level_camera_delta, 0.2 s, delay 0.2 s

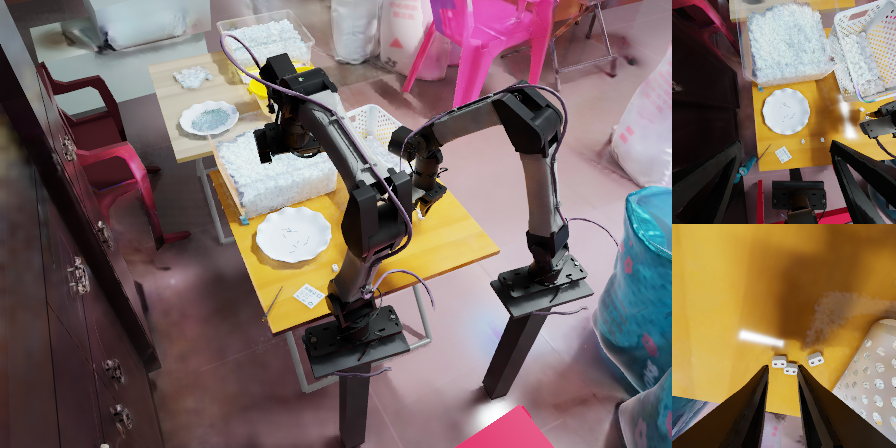R 213 957 971, 0 100 1, -69 -1 73, 29. L -97 672 845, -16 88 45, 95 1 31, 90. Camera 991, 0 72 69, 100 1 0

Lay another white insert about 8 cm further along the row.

R502511498499499499501 L500500500
